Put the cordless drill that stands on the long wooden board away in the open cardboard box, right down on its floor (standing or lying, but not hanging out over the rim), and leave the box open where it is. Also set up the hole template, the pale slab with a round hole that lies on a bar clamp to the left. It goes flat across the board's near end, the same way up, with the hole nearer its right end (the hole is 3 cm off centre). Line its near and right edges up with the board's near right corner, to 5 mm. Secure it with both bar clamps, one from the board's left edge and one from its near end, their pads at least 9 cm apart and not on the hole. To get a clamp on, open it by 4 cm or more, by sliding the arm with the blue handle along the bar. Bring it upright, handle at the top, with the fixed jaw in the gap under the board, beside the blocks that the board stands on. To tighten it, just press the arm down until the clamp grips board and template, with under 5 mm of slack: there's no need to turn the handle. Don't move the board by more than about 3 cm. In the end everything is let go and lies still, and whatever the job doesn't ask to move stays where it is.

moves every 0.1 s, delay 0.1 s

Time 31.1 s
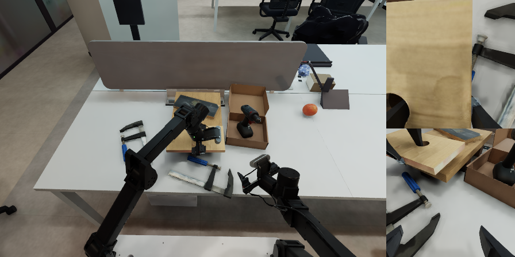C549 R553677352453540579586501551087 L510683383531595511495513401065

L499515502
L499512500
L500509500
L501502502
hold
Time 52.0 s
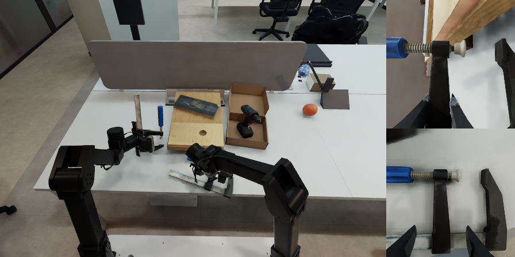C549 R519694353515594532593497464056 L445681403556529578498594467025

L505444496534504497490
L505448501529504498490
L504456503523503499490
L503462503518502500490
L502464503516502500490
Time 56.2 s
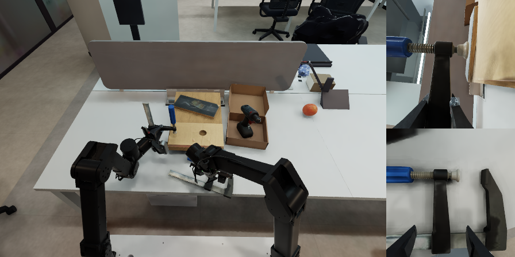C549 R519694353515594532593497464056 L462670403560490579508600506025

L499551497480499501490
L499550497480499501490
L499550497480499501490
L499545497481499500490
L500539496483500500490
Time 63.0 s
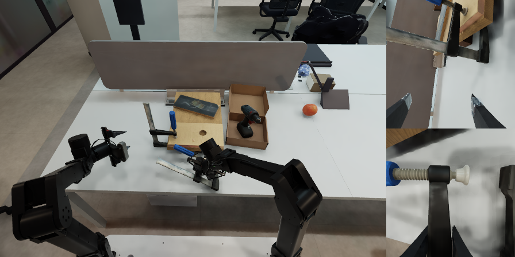C549 R504694359459586532586547483025 L426666382559531575507590457070

R493451517514496531490
R494450515514496531490
R496450513513497531490
R498450511513497532490
R501449510513497532490
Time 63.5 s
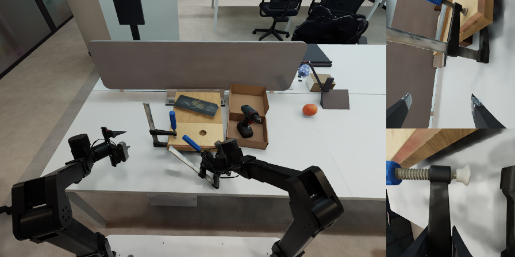C549 R509687361434566537565574484025 L426666382559531575507590457070

R503449508514496531490
R505448506514495530490
R507447504515495530490
R508446503516494530490
R508446503517494529490
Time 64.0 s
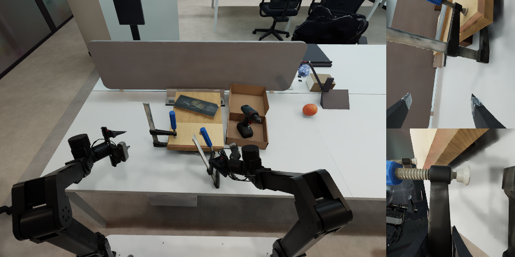C549 R517682362418538543533593481025 L426666382559531575507590457070

R504450501517494525490
R501455500517494521490
R496459498517493515490
R495463498516494511490
R495467498515495507490
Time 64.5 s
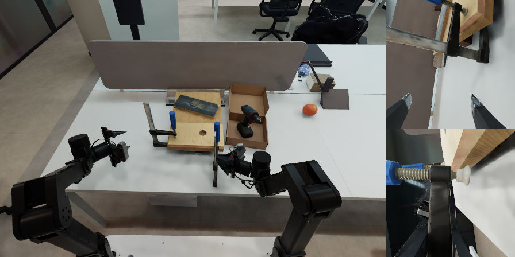C549 R520675363412512546506599485025 L426666382559531575507590457070

R496470498514496504490
R497471498513497503490
R497472499513497503490
R497472499513497503490
R497475499512497502490
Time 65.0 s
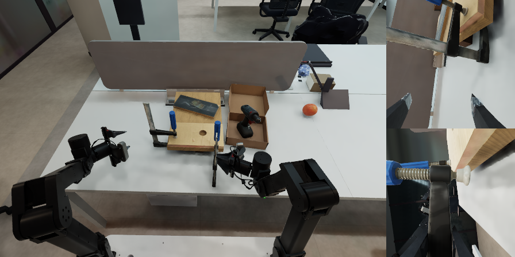C549 R519673363411508544503599488025 L426666382559531575507590457070

R498480501510499502490
R499488502507500501490
R501494503504501501490
R501497503
R501499502
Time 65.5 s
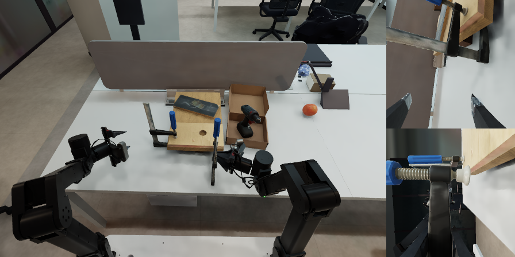C549 R518668363409502542500600497025 L426666382559531575507590457070

R501501502
R501501502
hold
hold
hold
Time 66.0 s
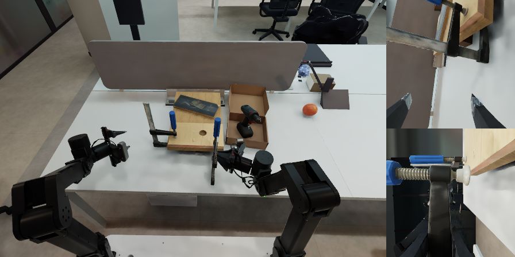C549 R518667363409501542500600498025 L426666382559531575507590457070

R501503510498499500490
R501506519496498500490
R503507523496498500490
R503507523496499500490
R503507522496499500490
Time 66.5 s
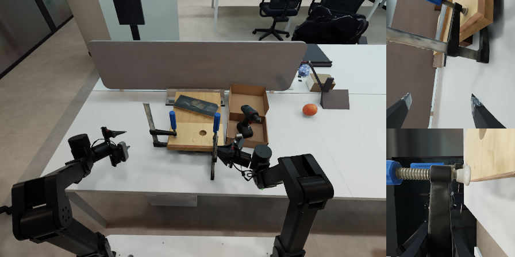C549 R519667370408500540499600497025 L426666382559531575507590457070

R504508523496500499490
R504509519497500499490
R503511516
R501514505500500498490
R500517497501501498490
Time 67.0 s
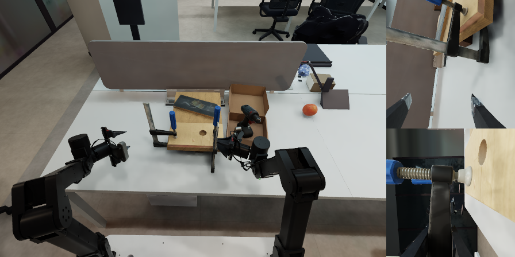C549 R520667380408499539498600498025 L426666382559531575507590457070

R500522494
R499526495499501497490
R499533497496501497490
R500538499494501497490
R500538499493502497490
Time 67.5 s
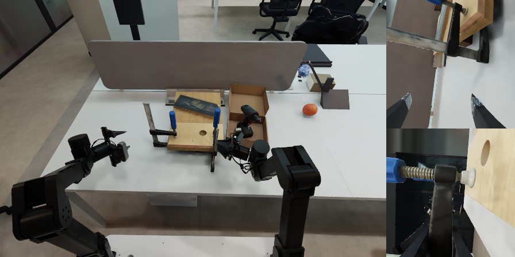C549 R519670378408496539498600506025 L426666382559531575507590457070

R500535499493502497490
R501532499493502497490
R501528500493502497490
R501527500493502497490
R501528500493502497490
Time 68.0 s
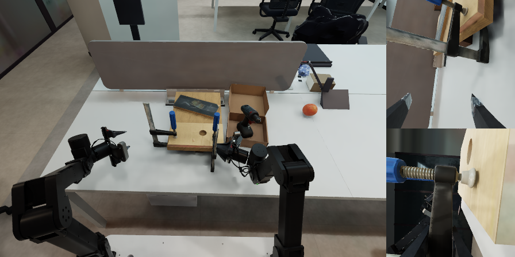C549 R519675378408496539498600506025 L426666382559531575507590457070

R501529500493502497490
R501530500492502497490
R501531500491502498490
R501529500490502498490
R502529500488502497490
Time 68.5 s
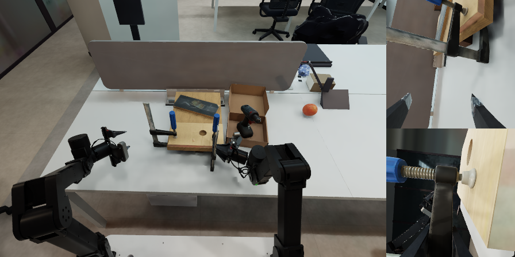C549 R519676378408493538497599511025 L426666382559531575507590457070

R502528500488502497490
R501529500488502497490
R501529500488502497490
R502529500488502497490
R502529500488502497490
R501529500488502497490
R501524500488502497540
R501520500488502497540
R500516498487501497537
R500510496489499498518
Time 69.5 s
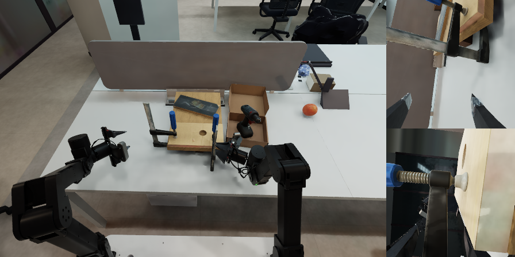C549 R519677380409495540499600509058 L426666382559531575507590457070

R511510493493498494505
R521511490496498490500
R529508486496498486500
R526508483494497486500
R518512483491497489500
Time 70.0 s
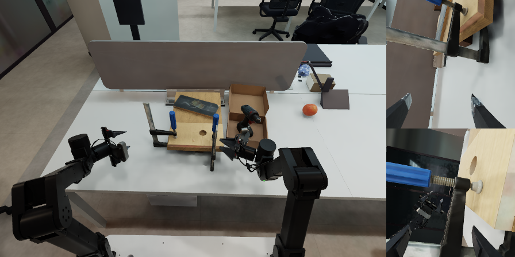C549 R528671379409503541511598517069 L426666382559531575507590457070

R522508479489497486500
R531498474488498482500
R522503476488498487500
R505519479486497496500
R496524483486497501500
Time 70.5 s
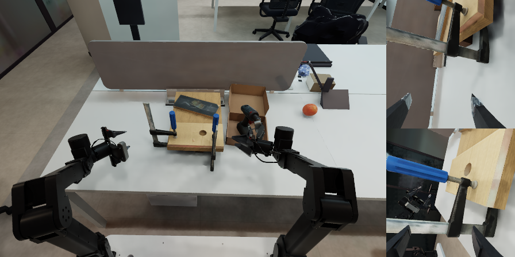C549 R540664375412522542532593519069 L426666382559531575507590457070

R497518487489498502500
R497517487489498502500
R497516488489498502500
R497513490490498502500
R498508492493499501500
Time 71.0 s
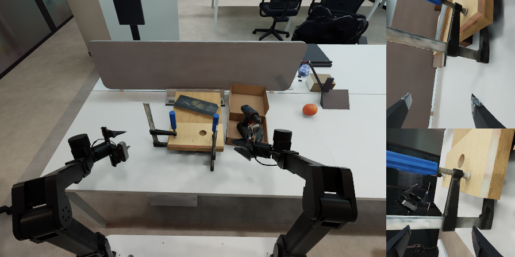C549 R540667373412525539532594513069 L426666382559531575507590457070

R499504495496499501500
R499502497
hold
hold
hold
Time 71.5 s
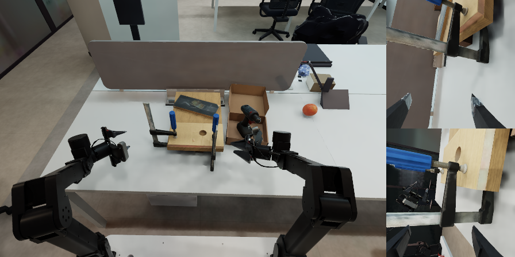C549 R539669371411526537531594510069 L426666382559531575507590457070

hold
hold
hold
hold
hold
